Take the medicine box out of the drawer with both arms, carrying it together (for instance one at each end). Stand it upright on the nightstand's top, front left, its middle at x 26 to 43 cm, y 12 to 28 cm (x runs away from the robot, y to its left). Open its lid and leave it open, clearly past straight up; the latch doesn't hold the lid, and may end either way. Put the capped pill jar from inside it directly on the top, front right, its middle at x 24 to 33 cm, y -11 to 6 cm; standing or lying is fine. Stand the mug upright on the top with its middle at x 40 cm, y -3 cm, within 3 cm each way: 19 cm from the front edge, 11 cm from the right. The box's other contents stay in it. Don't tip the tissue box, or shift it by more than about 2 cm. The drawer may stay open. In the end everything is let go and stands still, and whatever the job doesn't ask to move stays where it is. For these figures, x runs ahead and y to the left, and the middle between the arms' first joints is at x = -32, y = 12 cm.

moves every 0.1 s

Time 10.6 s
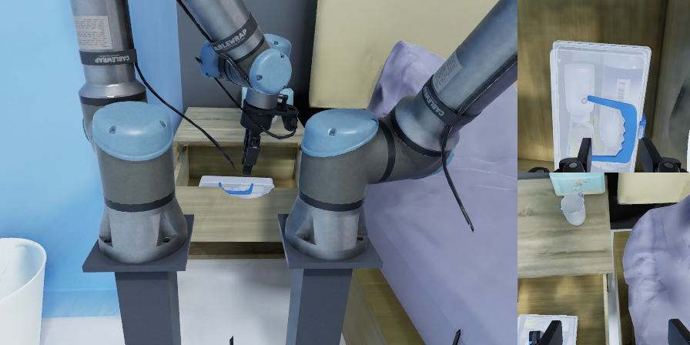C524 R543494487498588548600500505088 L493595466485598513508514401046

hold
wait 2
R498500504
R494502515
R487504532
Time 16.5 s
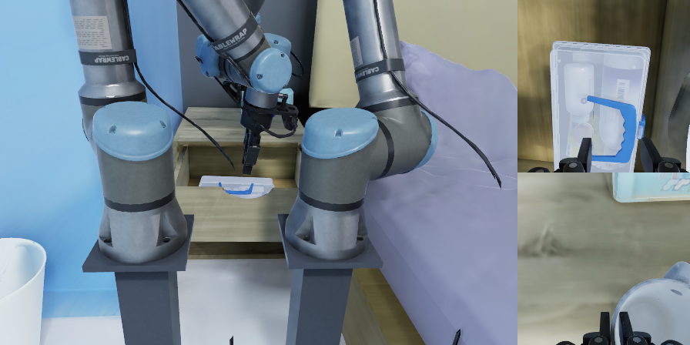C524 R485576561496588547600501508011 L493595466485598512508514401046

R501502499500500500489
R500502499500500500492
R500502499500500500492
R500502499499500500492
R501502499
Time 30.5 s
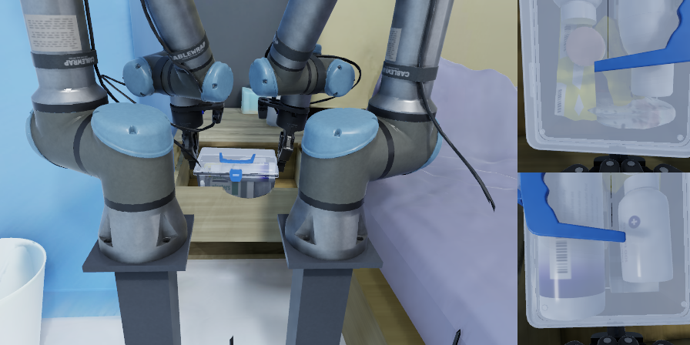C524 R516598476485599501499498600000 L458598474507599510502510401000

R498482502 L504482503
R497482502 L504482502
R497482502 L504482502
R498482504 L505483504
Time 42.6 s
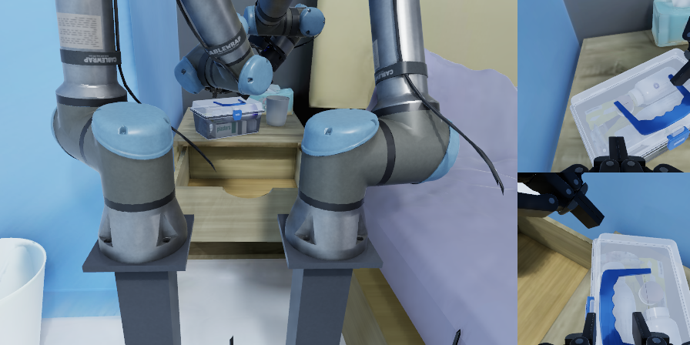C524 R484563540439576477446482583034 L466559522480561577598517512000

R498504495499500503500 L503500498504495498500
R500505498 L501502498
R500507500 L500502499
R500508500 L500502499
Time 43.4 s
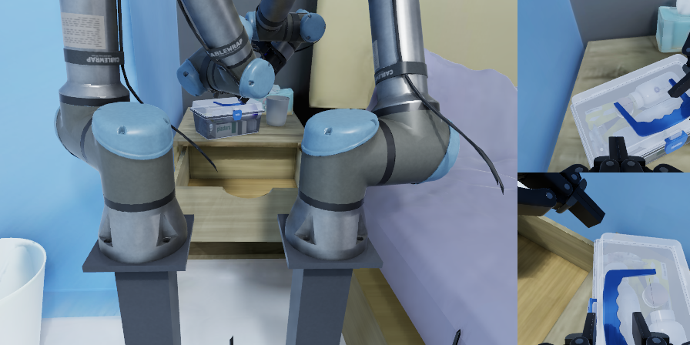C524 R484566539437574477447481583034 L467559522478559578597514517000

R500507499
R500506499
R500506499
R500505499
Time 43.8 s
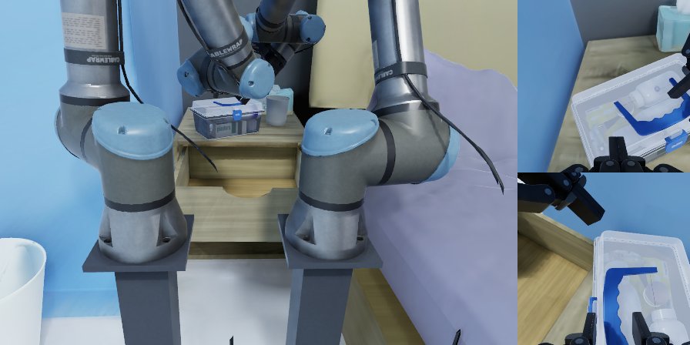C524 R484567539437574477447481583034 L467559522478559578597514517000

R500506499
R500506499
R500507499
R500506498
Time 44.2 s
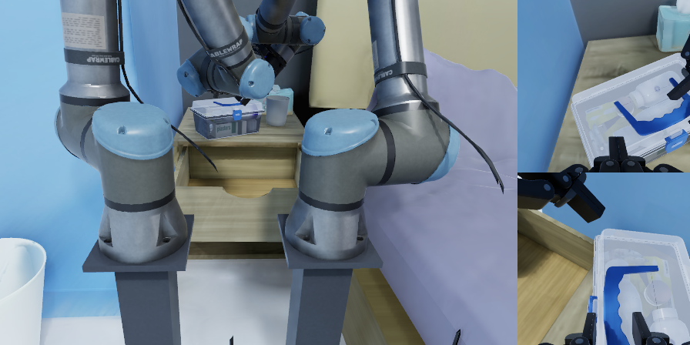C524 R484567539437574477447481583034 L467560522478559578597514517000

R500506498
R500506499
R500506499
R500505499
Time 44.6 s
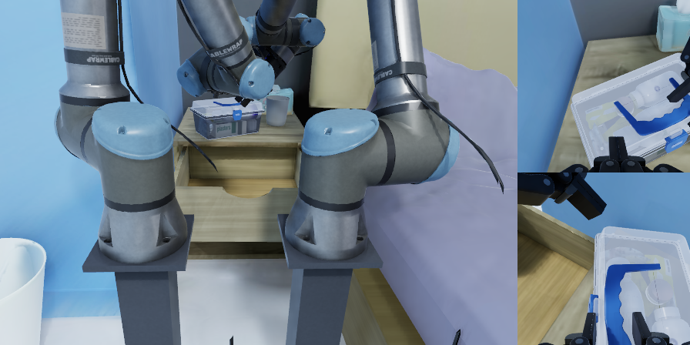C524 R484569539437574477447481583034 L467560522478559578597514517000

R500504499
R500503499
R500503499
R500503499
R500503499
R500502499
R500502499
R500502499
R500502499
R500502499
R500502499
R500502499
R500502499
R500500500
R500498500
R500498500
hold
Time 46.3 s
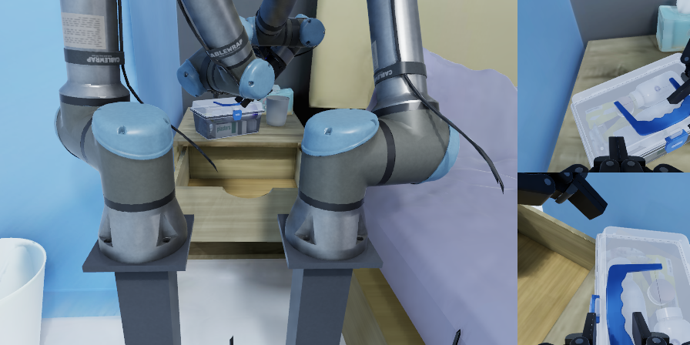C524 R484569538437574476447482583034 L467560522478559578597514517000

R500499501501500500466
R500499500501500500466
R500499500501500500468
R501500499500500500483
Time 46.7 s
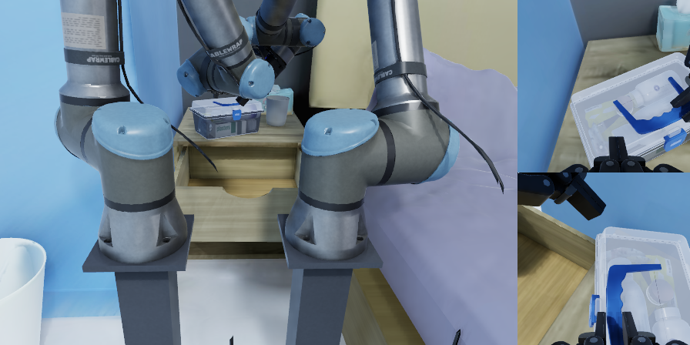C524 R484568539437574477447481583017 L467560522478559578597514517000

R501500499499500500483
R500500499499500500483
hold
hold
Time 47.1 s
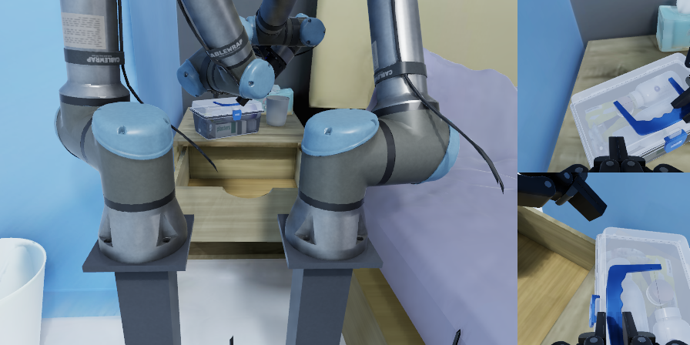C524 R484568539437574476447481583017 L467560522478559578597514517000

hold
hold
R499495502496500497490
R498489503491500494490
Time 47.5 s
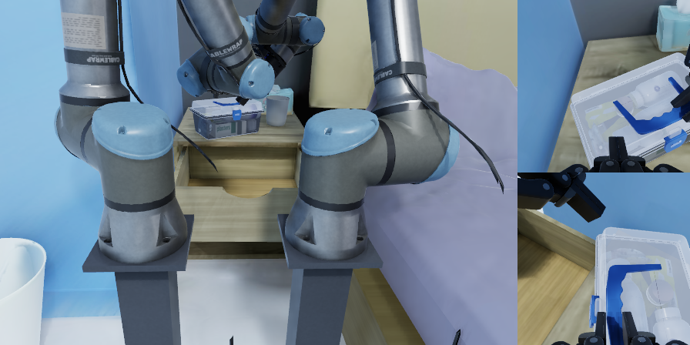C524 R484567539439575474447485583017 L467560522478559578597514517000

R498487504490500493490
R498488504489500493490
R497487505488500493490
R497489505489500494490
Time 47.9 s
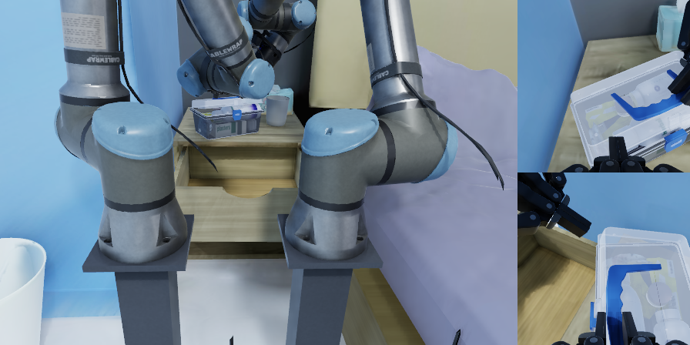C524 R483563540446576463446503584017 L467560522478559578597514517000

R497489505490500494490
R496489506489500493490
R496489506490500493490
R496490507489500493490
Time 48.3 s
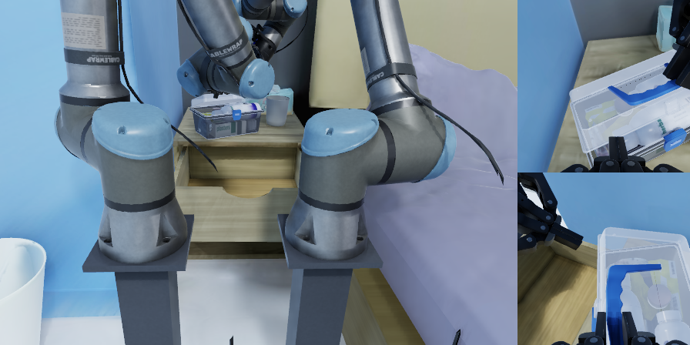C524 R481559542452575454447517583017 L467560522478559578597514517000

R496489507489499493490
R495491508489499493490
R495491507490500493490
R495491508489500493490
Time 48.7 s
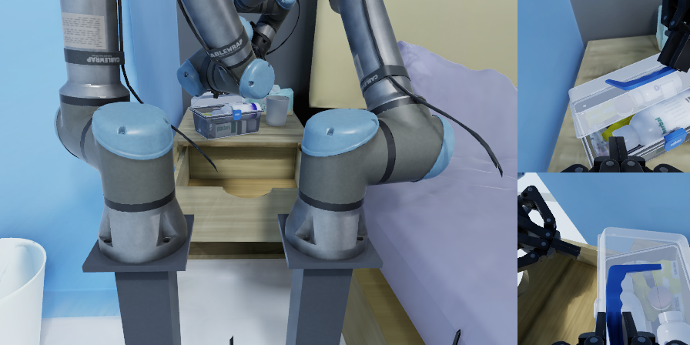C524 R480555545459571443449534579017 L467560522478559578597514517000

R495492508490500494490
R497496504494500497490
hold
hold
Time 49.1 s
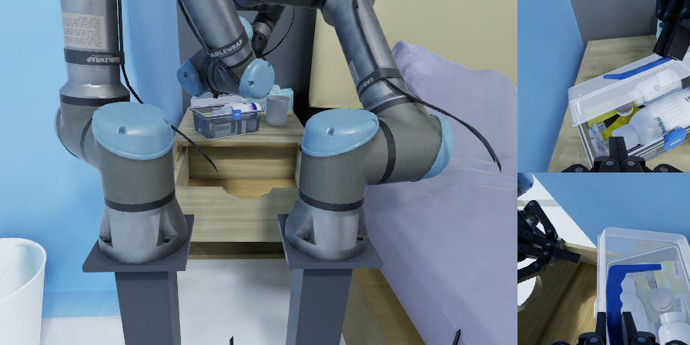C524 R479554547462569438451542576017 L467560522478559578597514517000

hold
L498503505
L497506510
L496508514
L496508513
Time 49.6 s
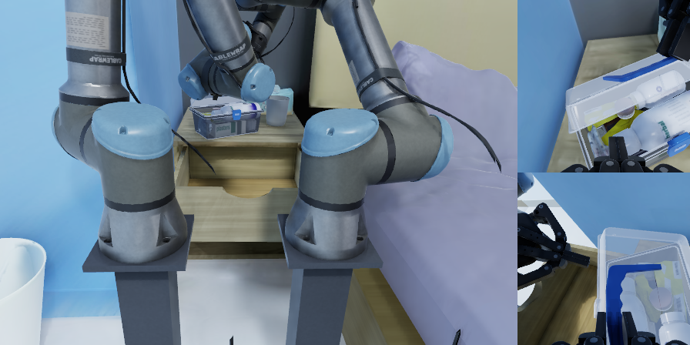C524 R479554547462569438451542576017 L466562525478559578597515517000

L496508513
L496508513
L496509513
L496508512
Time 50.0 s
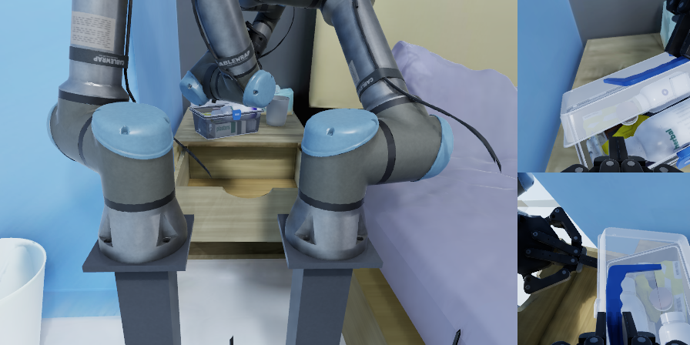C524 R479554547462569438451542576017 L465565529478559578597515517000

R500500500500500500521 L496507513
R500500500500500500521 L496505515
R500500500500500500521 L497504511
R502494503500500500511 L499501505
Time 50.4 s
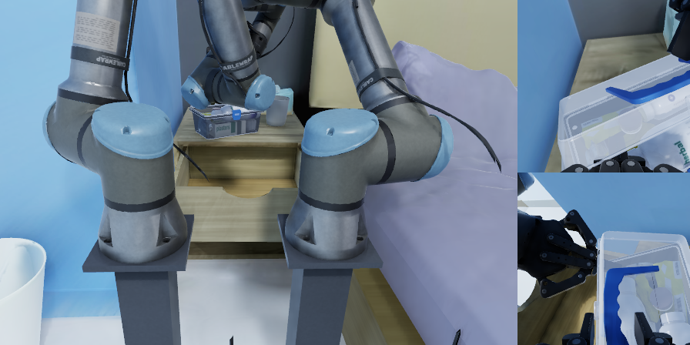C524 R479553547462569438451542576038 L463567534478559578597515517000

R503489505
R503490505
R504492504 L500497501
R506490504501500500500 L499496502500500499500
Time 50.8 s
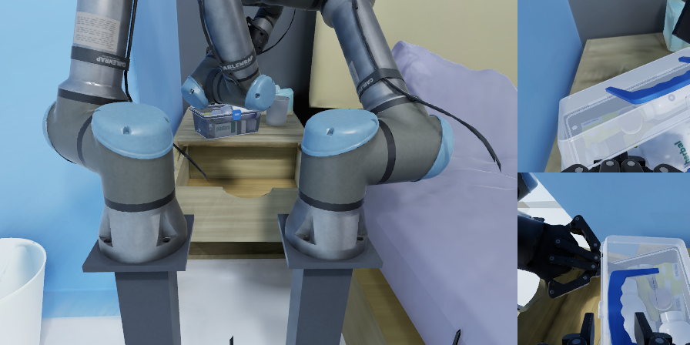C524 R480549548462569438451542576038 L463567534478559578597515517000

R508487506 L499494503499499498500
R508488505501501499500 L499495503
R510491504502502499500 L498491505499498497500
R513495502503502498500 L497488506499497495500
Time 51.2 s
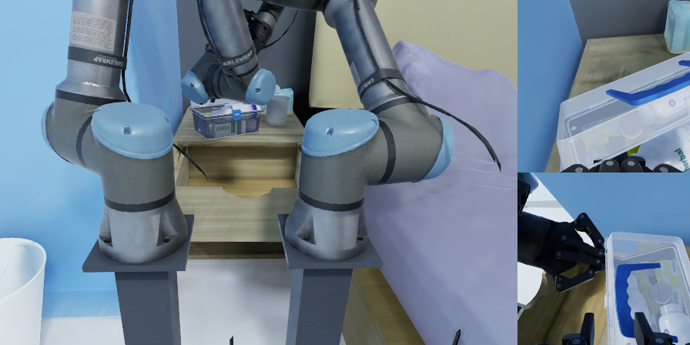C524 R482546549462570439452542577038 L463566535478560577598513518000

R516494500504502499500 L496485508498497494500
R515494500503502499500 L497486508498497494500
R515495499503503499500 L496487509498497494500
R516495500503503498500 L495487510499496494500
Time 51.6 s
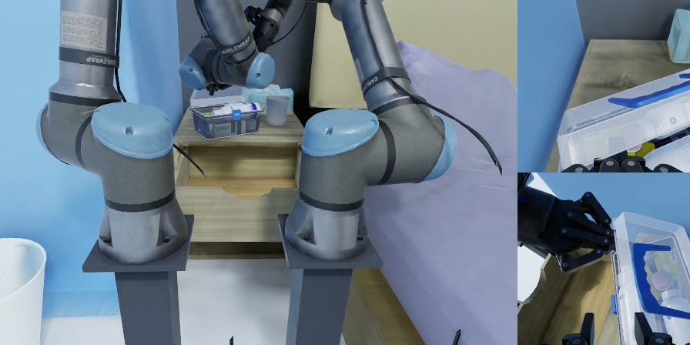C524 R488544549461573443455539581038 L462561538480564574597505522000

R517495499504503498500 L494488511499497494500
R516495500504503499500 L495489511498497495500
R515496499504503499500 L494490511498497494500
R516495499503503499500 L494490512498496494500
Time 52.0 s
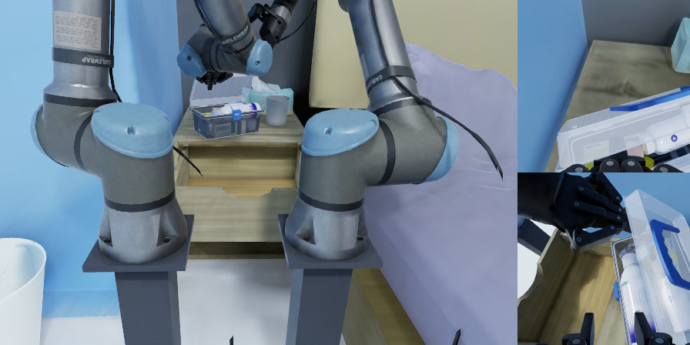C524 R494543549460576448459536584038 L460557542481567572597499526000

R516495499503503498500 L493490513498496494500
R516495500503503498500 L494491512498497495500
R515496500504503498500 L493492512498497495500
R516496499504502499500 L493494513498496495500
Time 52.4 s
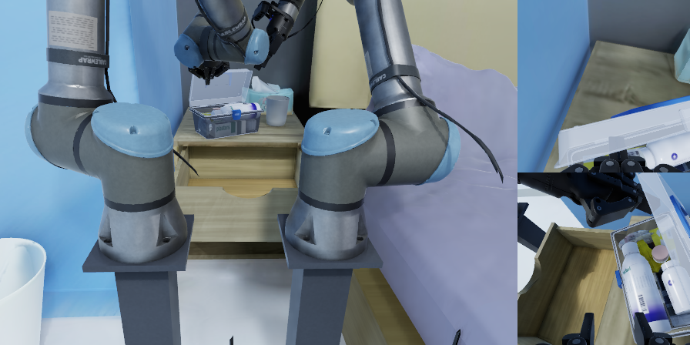C524 R499542549460579453463533587038 L457554546483570569595493530000

R516496499504502499500 L493495513498496495500
R515496499503502499500 L494497512498497495500
R510496500502502499500 L495498508499498497500
R507497500 L496499508499498497500
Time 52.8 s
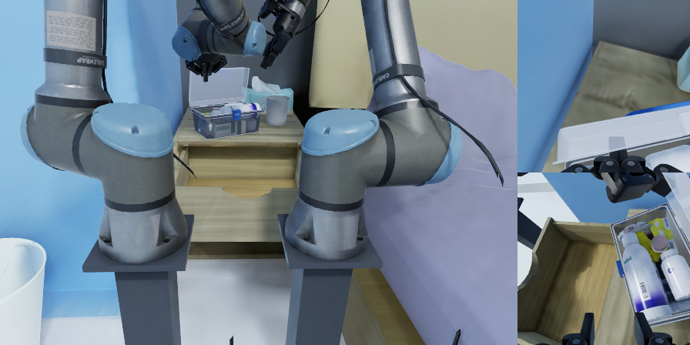C524 R504541548460580456465531589038 L455553550484573567594489534000

R506498500502501499500 L495500508499498497500
R507498500 L495499509499497496500
R506497500 L495500508499498497500
R505498500501501500500 L496500508499498498500
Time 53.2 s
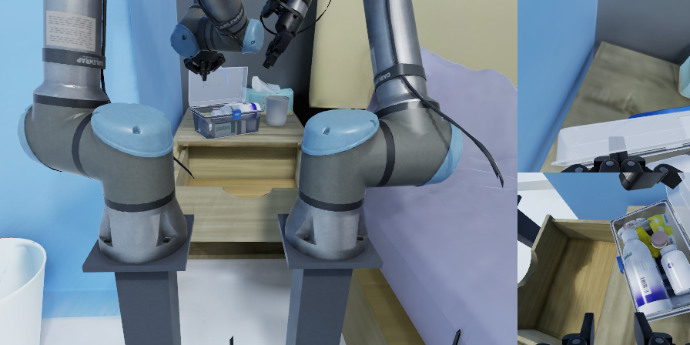C524 R505540548460581458466530589038 L454553553485574566592486536000

R505498501 L496500507498498498500
R505498500 L497500506499498498500
R504498501501501499500 L497500505499499498500
R502498501 L498499504
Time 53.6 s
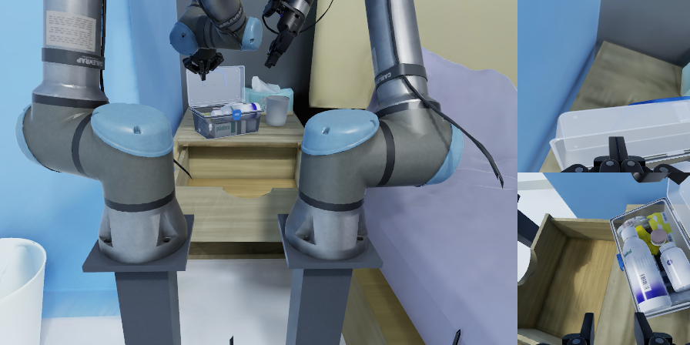C524 R507540548460582459467529590038 L453553555486575564591484538000

L498496503499499499500
L499496501
L499495501
L499495501
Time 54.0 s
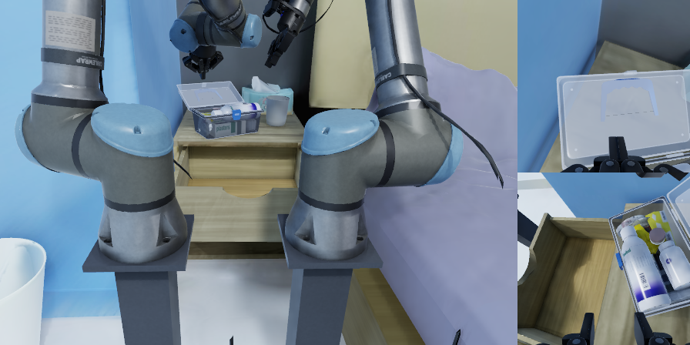C524 R507540548460582459468529590038 L453552555486576564591484539000

L499495501500500499500
L499495501
L499495501
L499495501501499499500
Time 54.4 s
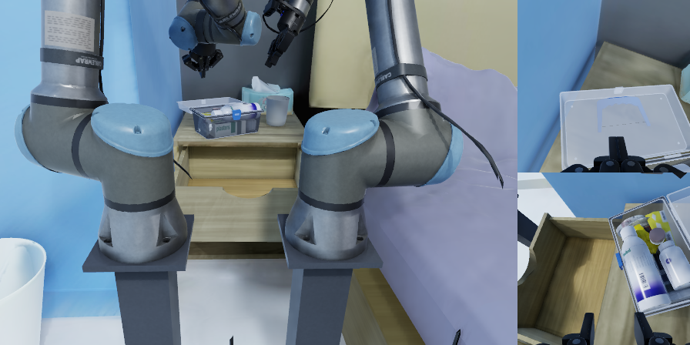C524 R507540549460582459468529590038 L453551555486576563591484539000

L499495501
L499495501
L499496501
L499496501
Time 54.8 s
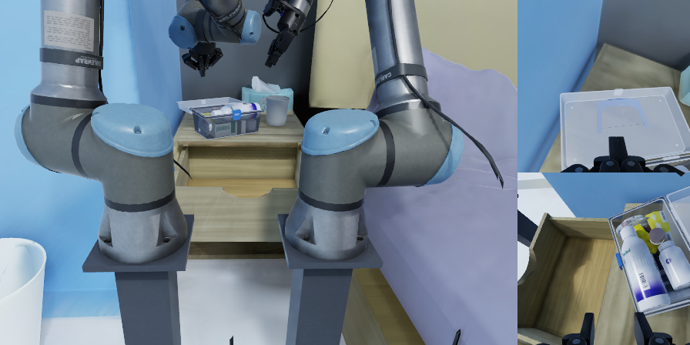C524 R507539549460582459468529590038 L452550555486576564590483540000

L499495502500499499500
L499495502
L499495501
L500497500
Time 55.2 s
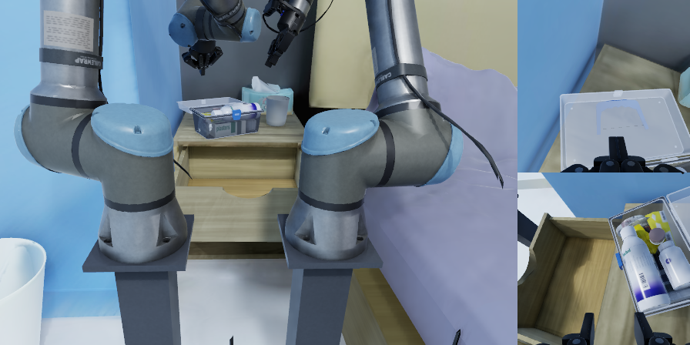C524 R507539549460582459468529590038 L452549556486576563590482540000

L500497500
hold
hold
hold
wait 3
